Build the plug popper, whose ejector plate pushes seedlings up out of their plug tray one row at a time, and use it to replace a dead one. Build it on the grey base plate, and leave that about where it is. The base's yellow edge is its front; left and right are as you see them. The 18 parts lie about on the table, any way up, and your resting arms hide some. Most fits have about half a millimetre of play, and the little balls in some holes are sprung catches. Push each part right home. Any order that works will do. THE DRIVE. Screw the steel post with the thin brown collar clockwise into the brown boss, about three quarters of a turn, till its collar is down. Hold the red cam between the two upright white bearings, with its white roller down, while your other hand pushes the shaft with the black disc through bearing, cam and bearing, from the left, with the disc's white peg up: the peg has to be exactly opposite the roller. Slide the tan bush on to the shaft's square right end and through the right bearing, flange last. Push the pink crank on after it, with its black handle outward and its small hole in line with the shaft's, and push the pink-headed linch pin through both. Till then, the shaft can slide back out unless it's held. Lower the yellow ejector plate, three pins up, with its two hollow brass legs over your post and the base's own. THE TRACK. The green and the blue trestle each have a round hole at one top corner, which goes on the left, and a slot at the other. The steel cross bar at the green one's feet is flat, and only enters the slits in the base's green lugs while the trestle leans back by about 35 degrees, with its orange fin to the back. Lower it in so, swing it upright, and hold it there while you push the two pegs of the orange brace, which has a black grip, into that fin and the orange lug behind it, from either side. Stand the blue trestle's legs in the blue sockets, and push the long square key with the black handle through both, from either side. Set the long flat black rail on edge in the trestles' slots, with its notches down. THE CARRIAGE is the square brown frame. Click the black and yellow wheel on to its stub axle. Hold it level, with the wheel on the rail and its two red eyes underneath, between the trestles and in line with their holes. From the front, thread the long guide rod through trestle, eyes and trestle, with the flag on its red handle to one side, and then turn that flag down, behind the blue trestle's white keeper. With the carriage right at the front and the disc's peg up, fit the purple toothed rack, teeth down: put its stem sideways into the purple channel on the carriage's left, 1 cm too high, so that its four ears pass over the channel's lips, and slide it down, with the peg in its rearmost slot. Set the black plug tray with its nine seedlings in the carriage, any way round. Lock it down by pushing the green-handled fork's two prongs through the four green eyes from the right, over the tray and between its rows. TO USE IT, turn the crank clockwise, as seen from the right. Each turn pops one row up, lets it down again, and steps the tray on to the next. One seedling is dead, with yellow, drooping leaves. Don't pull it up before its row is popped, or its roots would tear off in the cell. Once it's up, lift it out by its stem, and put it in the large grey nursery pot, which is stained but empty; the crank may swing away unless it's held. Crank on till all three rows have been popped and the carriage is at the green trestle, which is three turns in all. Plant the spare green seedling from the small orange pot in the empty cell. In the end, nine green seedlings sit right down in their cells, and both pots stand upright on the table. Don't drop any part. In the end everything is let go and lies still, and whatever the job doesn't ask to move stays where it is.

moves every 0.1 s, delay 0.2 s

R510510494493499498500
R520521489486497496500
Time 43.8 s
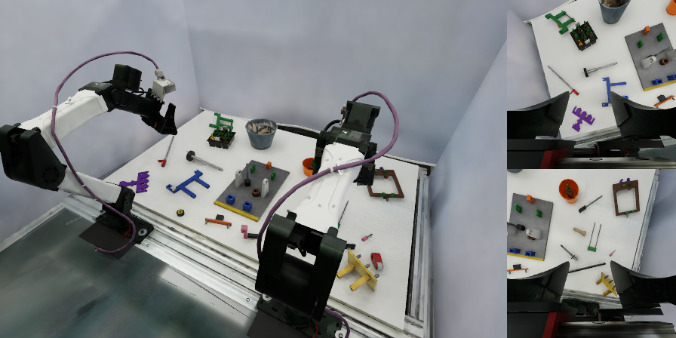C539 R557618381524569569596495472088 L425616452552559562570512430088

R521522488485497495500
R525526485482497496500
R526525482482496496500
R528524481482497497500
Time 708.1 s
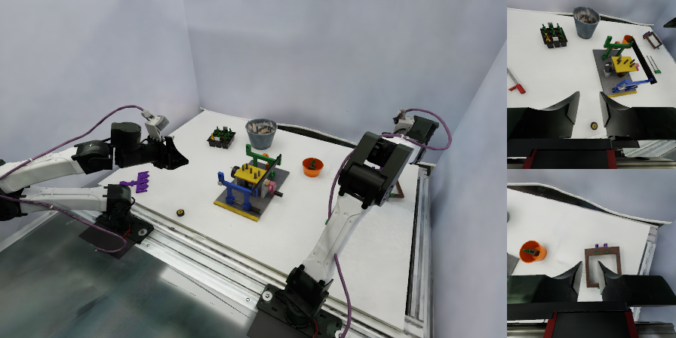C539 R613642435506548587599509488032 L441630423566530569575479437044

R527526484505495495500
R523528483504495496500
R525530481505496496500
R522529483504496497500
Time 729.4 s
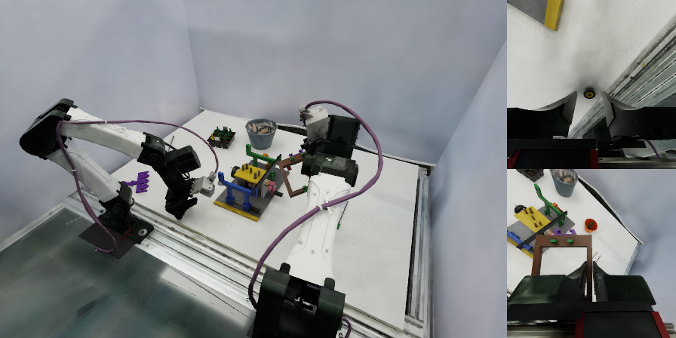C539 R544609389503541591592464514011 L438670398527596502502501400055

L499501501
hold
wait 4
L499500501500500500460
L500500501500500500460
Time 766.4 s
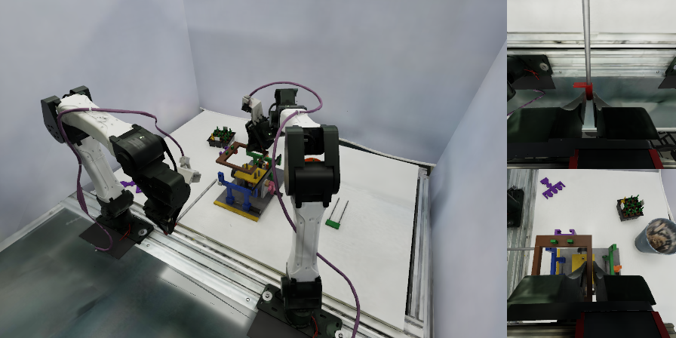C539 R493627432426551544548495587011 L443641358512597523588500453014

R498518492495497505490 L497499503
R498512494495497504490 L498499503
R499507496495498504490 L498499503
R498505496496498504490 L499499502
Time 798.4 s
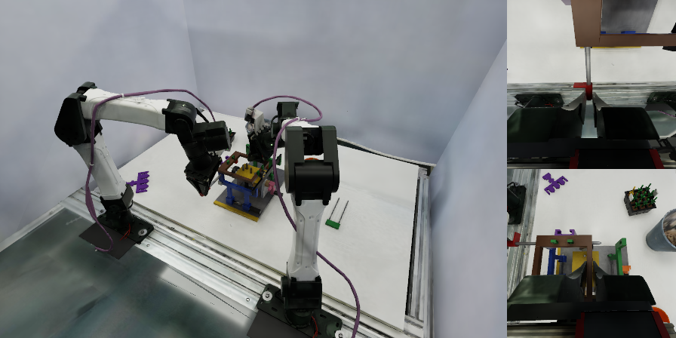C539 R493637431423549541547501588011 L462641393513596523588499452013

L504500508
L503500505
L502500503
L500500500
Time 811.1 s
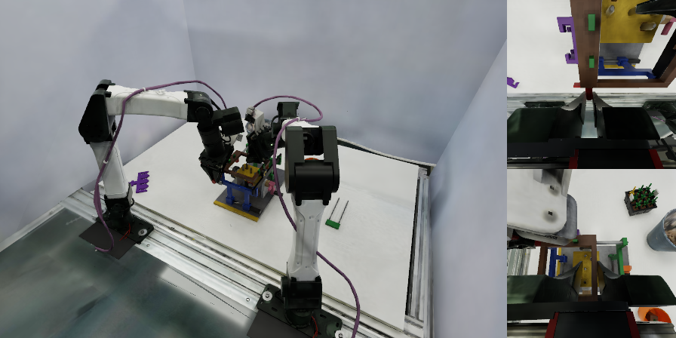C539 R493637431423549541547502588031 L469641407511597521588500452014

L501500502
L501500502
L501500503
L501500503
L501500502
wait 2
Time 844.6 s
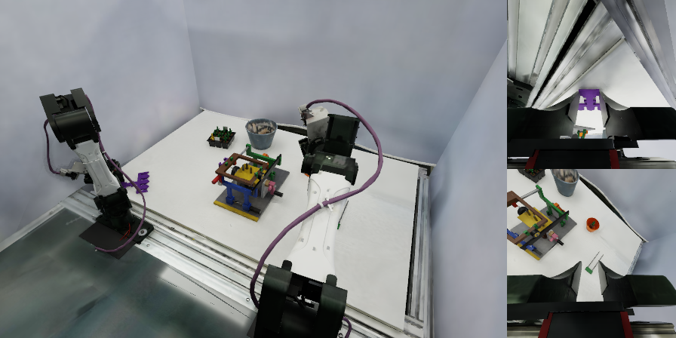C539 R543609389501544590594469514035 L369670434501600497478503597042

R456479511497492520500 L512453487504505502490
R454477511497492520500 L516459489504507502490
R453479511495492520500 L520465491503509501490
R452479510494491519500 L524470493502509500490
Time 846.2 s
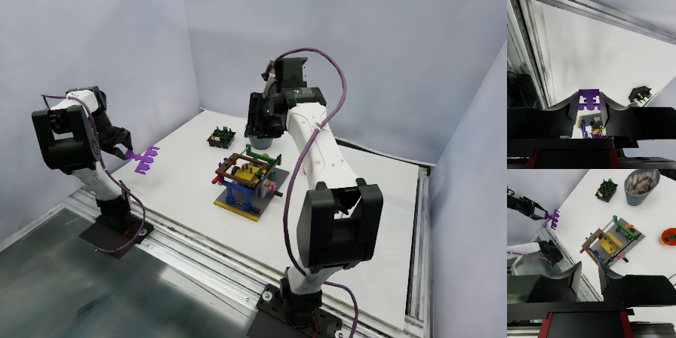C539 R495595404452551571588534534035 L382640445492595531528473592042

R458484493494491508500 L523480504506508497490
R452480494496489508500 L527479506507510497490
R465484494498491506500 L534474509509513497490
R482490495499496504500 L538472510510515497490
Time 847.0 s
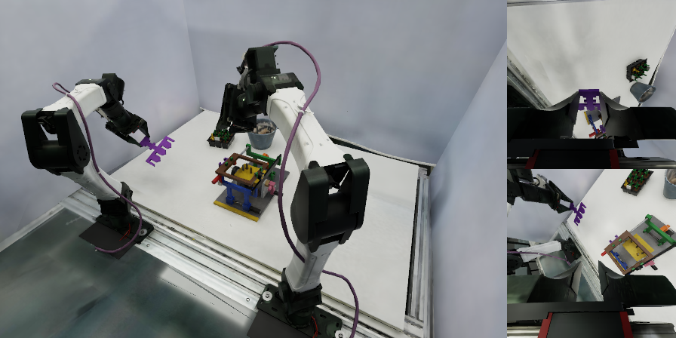C539 R477591404440552561580547538035 L398630453502588547556460573042

R497492495502498501500 L535476501508512495490
R497492495502498501500 L530478500506510495490
R497492495502498501500 L536477499507512495490
R497492495502498501500 L537476498507513494490
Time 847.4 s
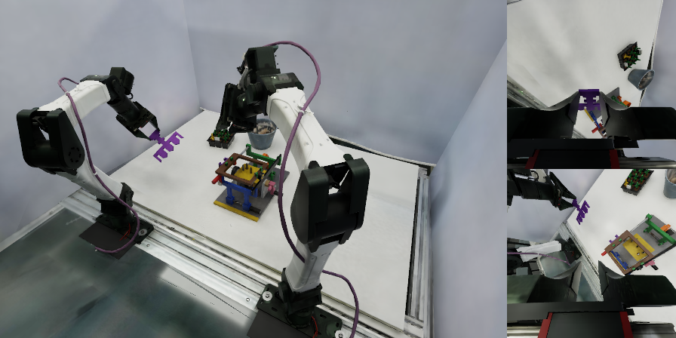C539 R477591404440552561580548537035 L408625456511584554567454558042

R497492495502498501500 L532479498505510495490
R497492495502498501500 L536477496506512494490
R497492495 L537476495506512494490
R497492495 L533478494505511494490
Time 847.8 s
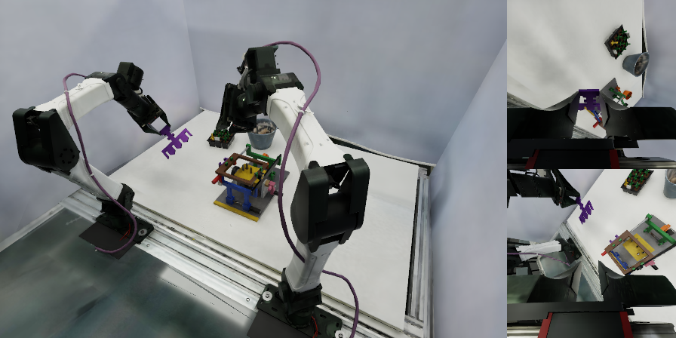C539 R477591404440552561580548537035 L419620456521579558575449543042

R497492495 L537475491506513493490
R497492495 L537474490506513493490
R497492496 L534476490505511493490
R498493497 L537474486506513493490
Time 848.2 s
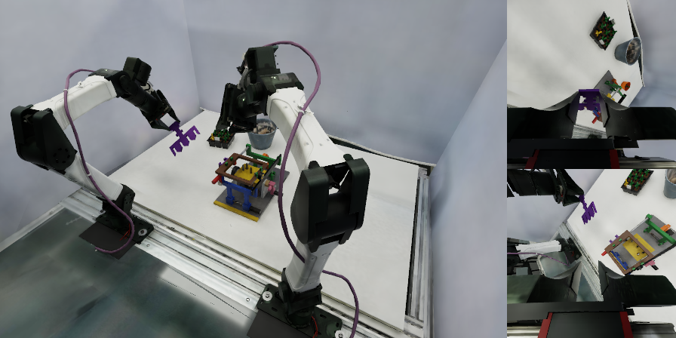C539 R477591404440552561580548537035 L428615455531574559579445528042

R499496498 L537472485506513492490
L533475485505512493490
L535471482505513492490
L534471480505514492490
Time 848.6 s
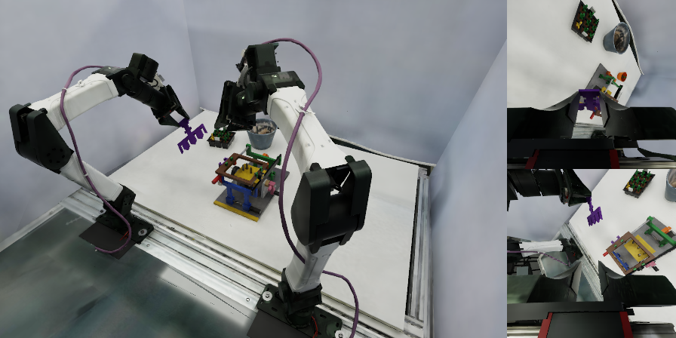C539 R477589403439550562579548539035 L439610452542569559581442511042

L532473479504513492490
L532471475505514491490
L531469473505514491490
L528470473505513491490
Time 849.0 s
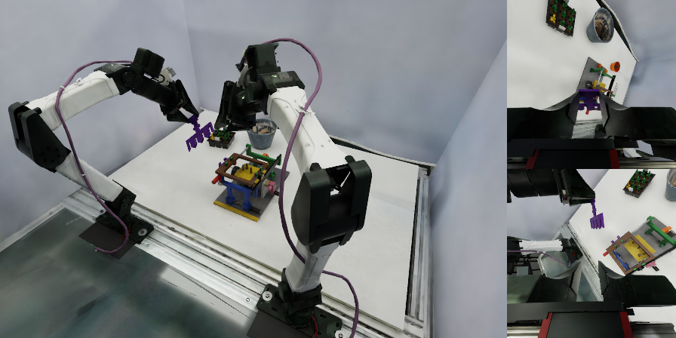C539 R477589403439550561579548539035 L449604447554563556579439494042

L526465470505513490490
L523463468506513489490
L520462467505513489490
L517462466505512489490
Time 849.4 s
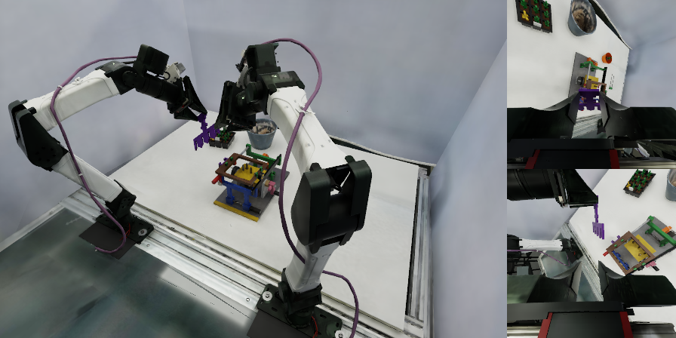C539 R477589403439550561579548539035 L458598441564557551574437478042

L512464469504510490490
L509467471502508490490
L506471475501507491490
L503474478500505492490
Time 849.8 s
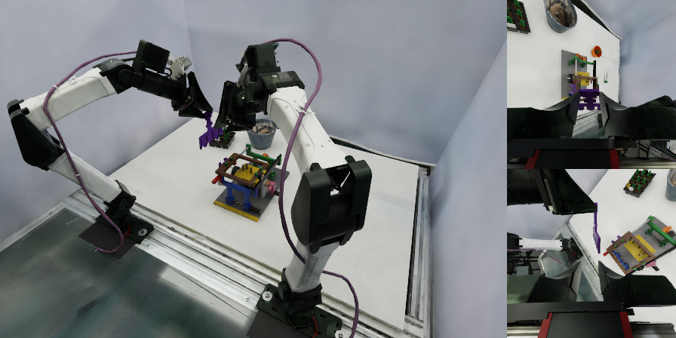C539 R477589403439550561579548539035 L464592433573551545567435464042

L502476480500505492490
L500478483499503493490
L499484487498502494490
L498488490497501495490
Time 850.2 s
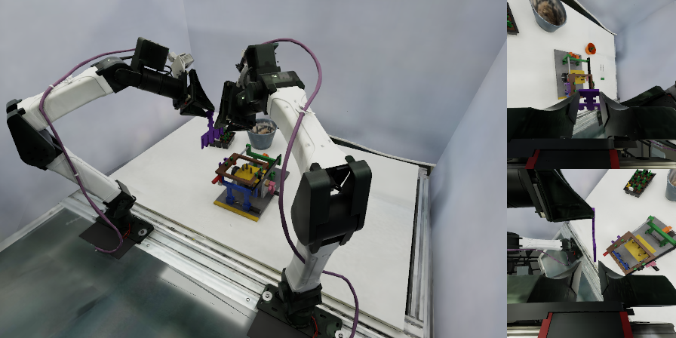C539 R477589403439550561579548539035 L466589429577548542564435459042

L498492492496500496490
L499495492496500497490
L499496492495500497490
L499496492495500497490
L499496492495500497490
L499496492495500497490
L499496492495500497490
L499496493496500497490
L498497494496499498490
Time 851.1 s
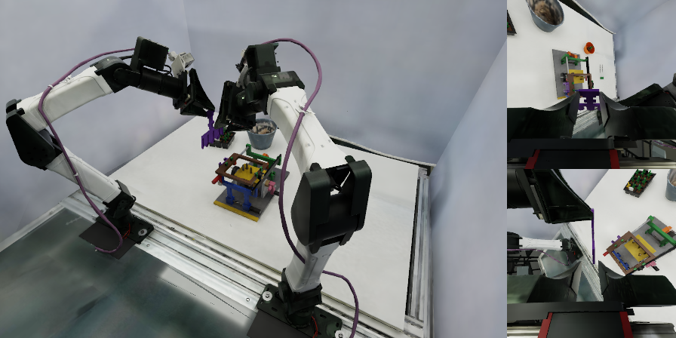C539 R477589403439550561579548539035 L467588428578548541563435458042

L498497495497499498490
L497497496
L497497496
L497497496
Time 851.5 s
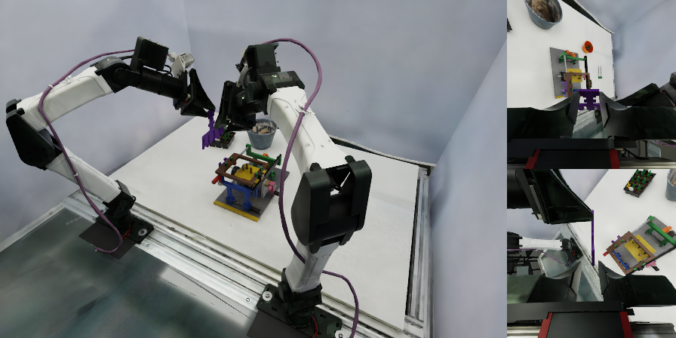C539 R477589403439550561579548539035 L467588427578548540562433459042

L497498496
L497498497
L497498497
L496498497
L497498497
L497498497
L497498497
L497498497
L496498497
L497498497
L497499498
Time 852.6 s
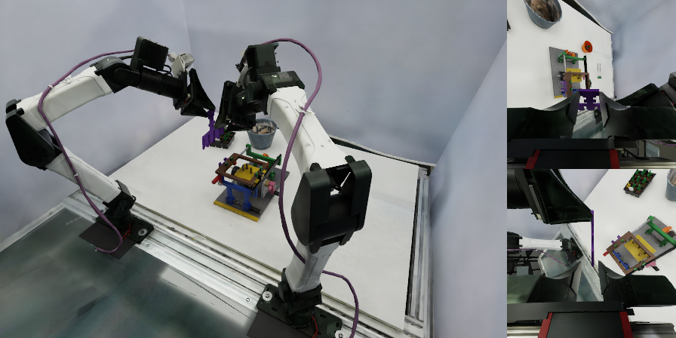C539 R477589403439550561579548539035 L467588427579547540561432460042

L498501498
L499502499
L499502499
L499502499
L499502499
L499502499
L499502499
L499502499
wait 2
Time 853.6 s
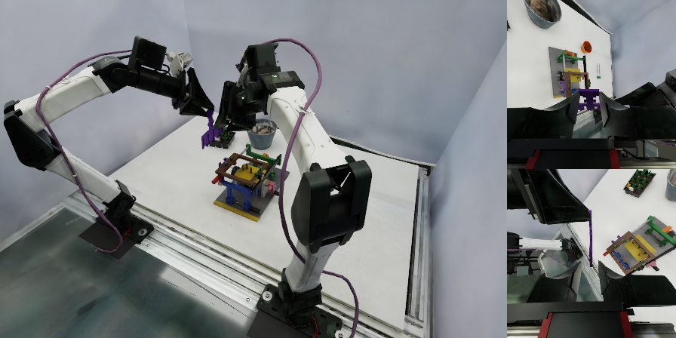C539 R477589403439550561579548539035 L467587426579547540561431460042

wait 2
R497502506500500499500
R494505512499499497500
R491506516
R490508520
R493511516498501498500
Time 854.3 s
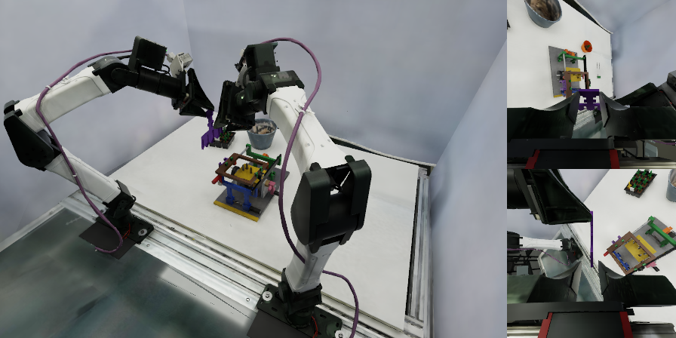C539 R476588403438550561578547540035 L467588426579547540561431461042

R495511515
R495507514
R495506515
R494508516
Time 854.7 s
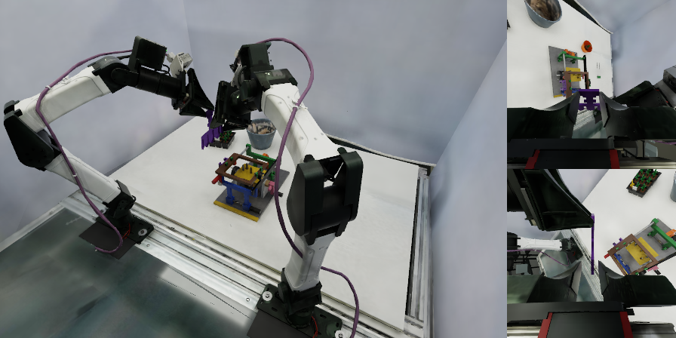C539 R473590406438552559578547541035 L467588426579547540561431461042

R494509516500502499500
R494509515
R496508514
R497507513
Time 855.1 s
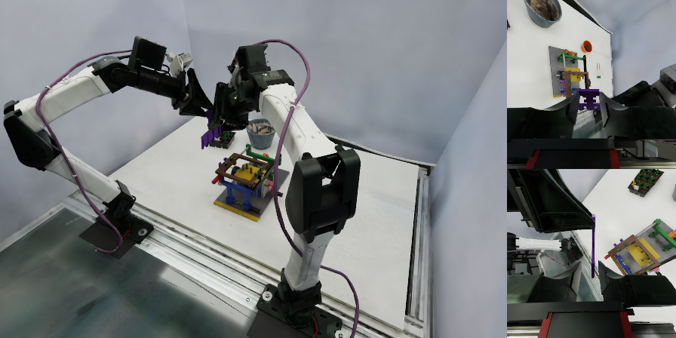C539 R472592406438552558578547541035 L467587426579547540561431461042

R499507512499503499500
R499507512499503499500
R499507512499503499500
R499506511
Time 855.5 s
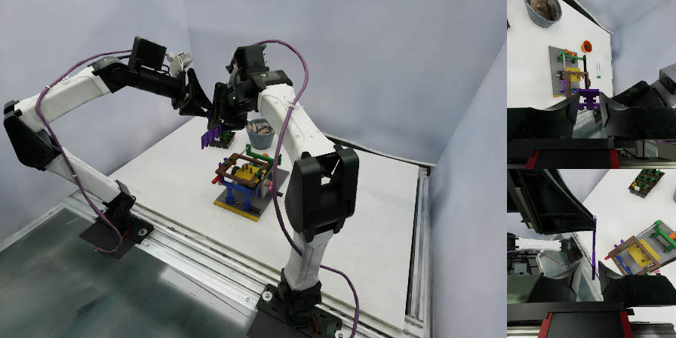C539 R471592407437552558578547542035 L467587426579547540561431461042

R499505510
R499505510
R499505510
R499505510
R499505510
R499505510
R500505510
R499504509
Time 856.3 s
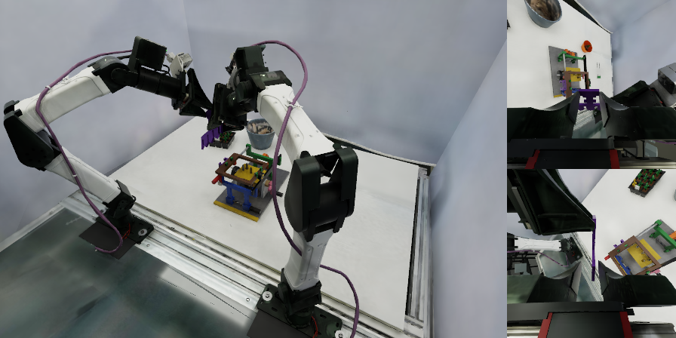C539 R471592407438553558578547542035 L467588426579547540561431461042

R500502507
R500499505
R500498504
R500498504
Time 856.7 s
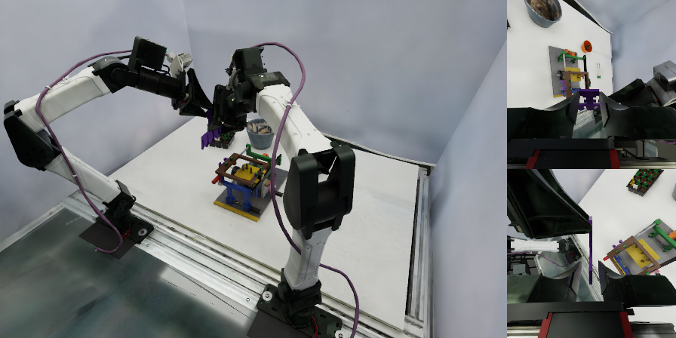C539 R471594409439554558579546540035 L467588426579547540561431461042

R500498504
R500498504
R500498504
R500498504
R500498504
R500498503
R500499502
hold
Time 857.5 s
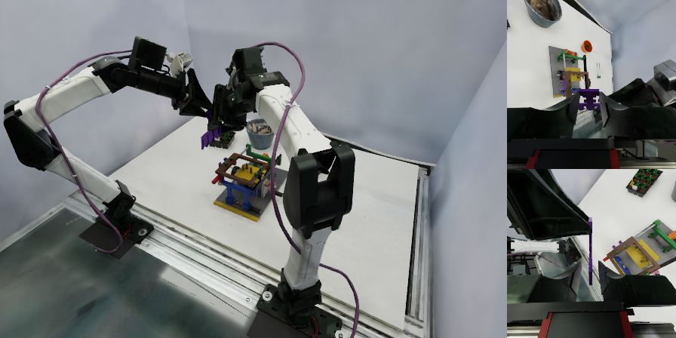C539 R471594409439553559579546540035 L467588426579547540561431461042

R500499501500500501465
R500499501500500501465
R500500501500500500476
R500499500500500500495
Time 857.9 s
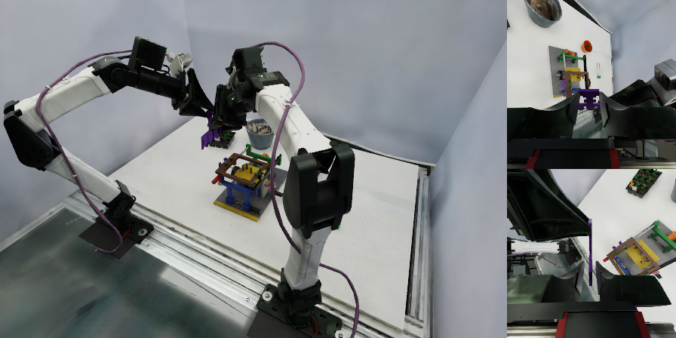C539 R471594410439553559579546540015 L467588426579547540561431461042

R500499501500500500494
R500499501500500501494
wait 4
L500500500500500500520
L500500500500500500520
L500500500500500500519
hold
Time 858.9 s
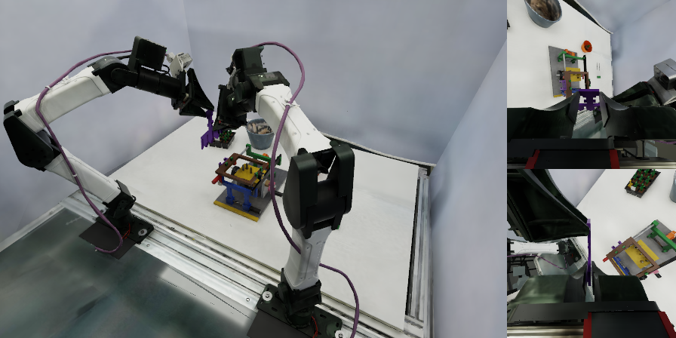C539 R471594410440553559580546539006 L467588426579547540561431461050

R499498499
R499498499
R499498499
R500498499
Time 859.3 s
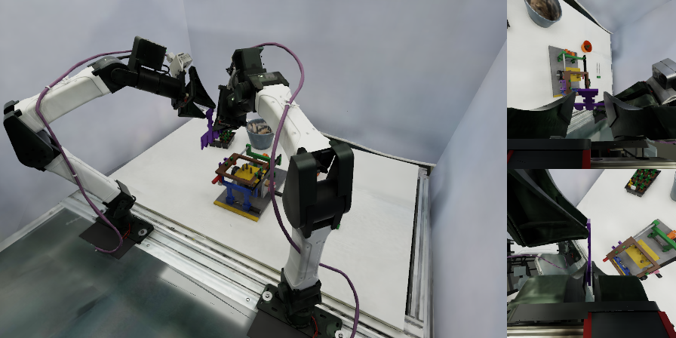C539 R471594410440554559580546539006 L467588426579547540561431461061

R500498498
R499499498
R499499498
R499499498
R500499498
R500499498
hold
R500499498
R500499498
R500499498
R500499498
R500499498
R499499498 L493499498500502502500
R499499498 L485498495499503504500
R503501500502500497494 L481492493500504503500
R507502503504500494494 L479483492500505502500
R511498491509499489494 L488481485501510501511
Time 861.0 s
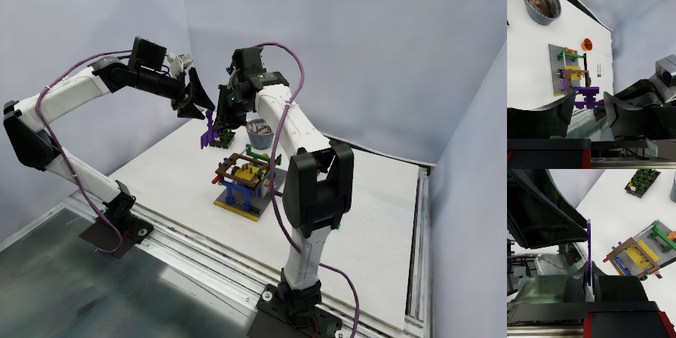C539 R471594410440553560580546539006 L466588425579549538562432460061

R515494479514497484494 L498485478500515501511
R518493468517496480494 L507492469498520503508
R519492459518495479494 L512497465497523504500
R522493459518496478494 L515497460497526504500
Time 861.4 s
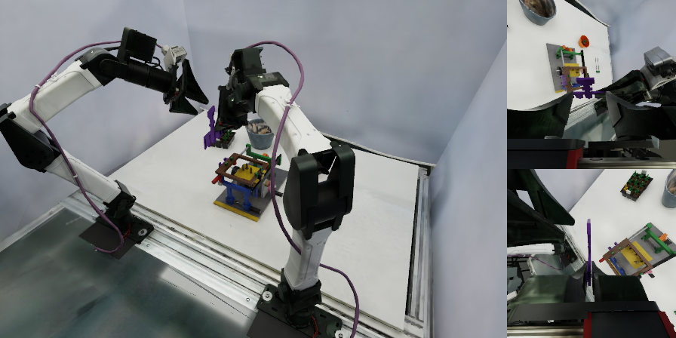C539 R472594409443554562582539542006 L462582422582548533558432454071

R525499463517497477494 L513497459497526503500
R528506468515498476494 L510495457497526502500
R530509469515499475494 L509493457498526502500
R532510471514499475494 L508492461498524501500
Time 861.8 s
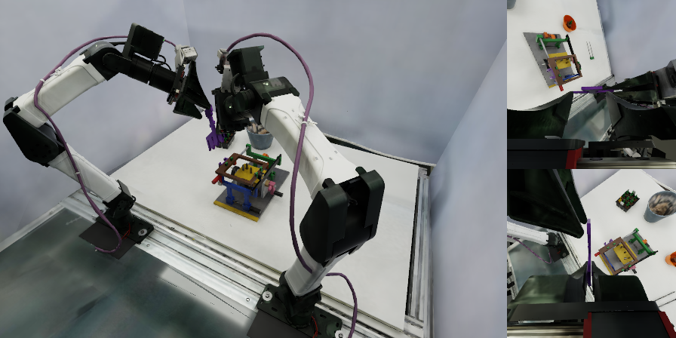C539 R475589397446549568583517553006 L467581411586550512547433443071

R531508474513499477494 L508492468498520501500
R528507480511500480494 L506495476498515501500
R524509484508500483494 L502496485498509501500
R518511485506500486494 L499497491499505501500
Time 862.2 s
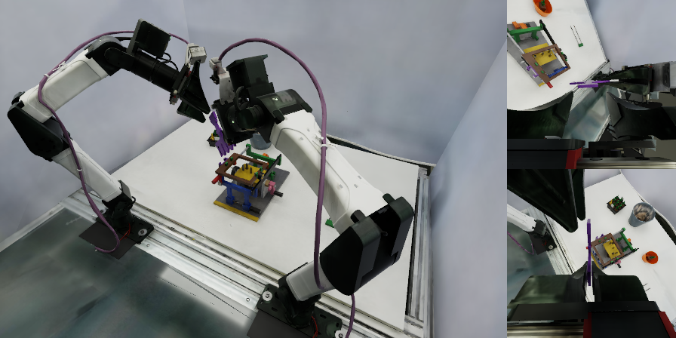C539 R481589388452548574582495556006 L470578400587550493533432434071

R515512486504500488494 L497497495499503500500
R514511487503500490494 L498497496
R513509488503500492494 L498497496
R513510489502500492494 L497496496
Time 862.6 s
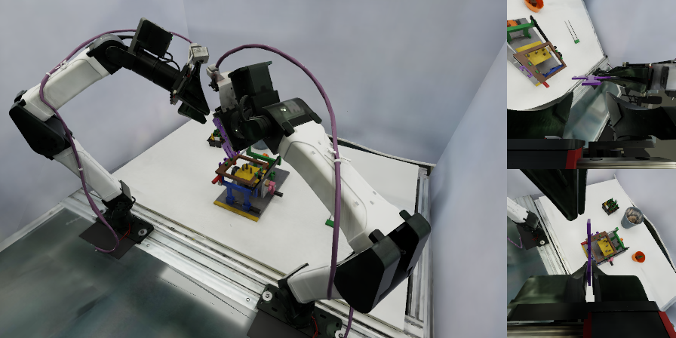C539 R485589384455546576581485557006 L470578398586550489530432433071

R508511494501501493494 L497496496
R505510499500501494494 L497496496
R504511501499502495494 L497496496
R505511501499502495494 L497496496
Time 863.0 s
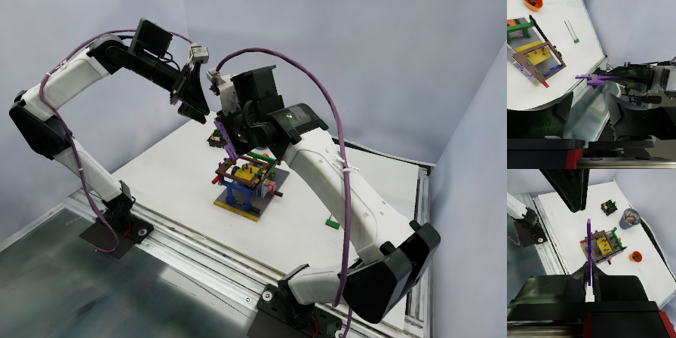C539 R486589382455545577580481558006 L470578398586550488530432433071

R505511501499502495494 L498497497
R505511501499501495494 L499499498
R505511501499501495494 L499498498
R505511501499501495494 L499498498
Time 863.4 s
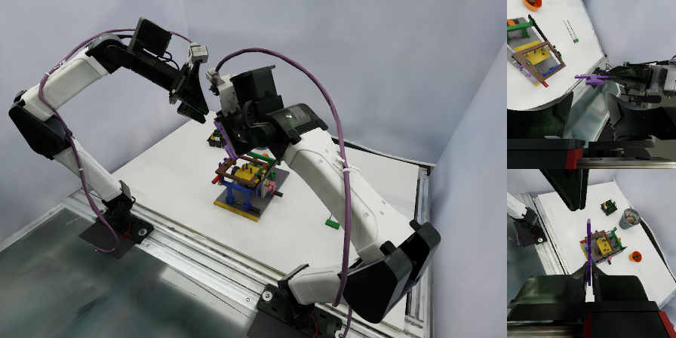C539 R486589382455545577580481558006 L470577397586549488530432433071

R505511501499501495494 L499498498
R505511501499501495494 L499499498
R504509501499502496494 L499499498
R504506501500502496494
R504506501500502496494
R504506501500501496494
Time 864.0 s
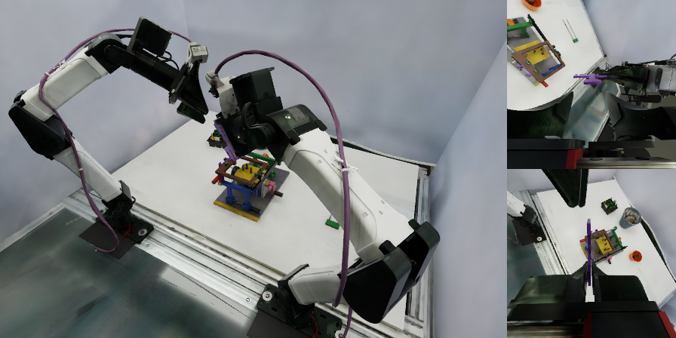C539 R486590382455546577579481558006 L470577397586549488529432433071

R503506500500501497494
R503506500499501497494
R503506500499501497494
R503506500500501497494
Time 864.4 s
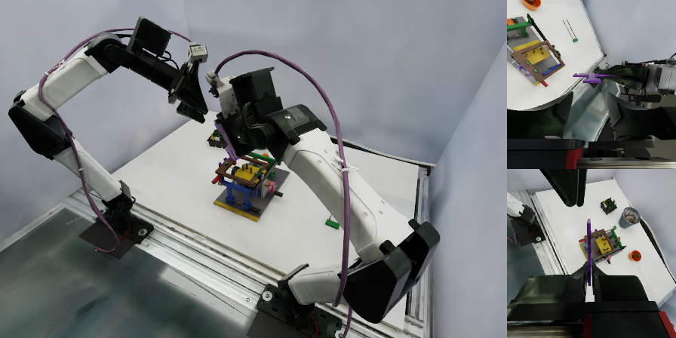C539 R486590382456546577580480557006 L469577397586549487529432433071

R503505500500501497494
R503506500500501497494
R503505500500501497494
R503505500500501497494
R503505500500501497494
R503505500500501497494
R503505500500501497494
R503504500
R502503500
R502501500
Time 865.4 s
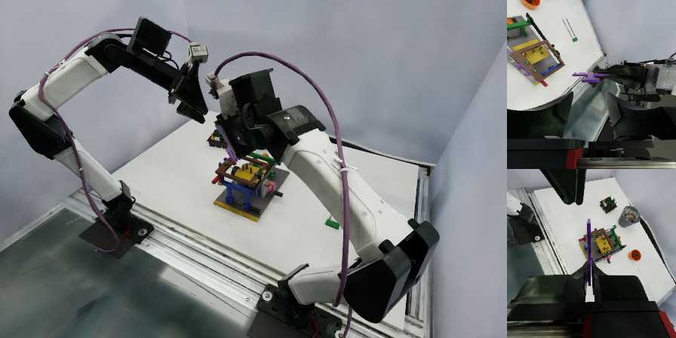C539 R486591382457547577580479557006 L469577397586550487529432433071

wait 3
L507502501500499500500
L514503501500498500500
L514503501
L516504503500496500500
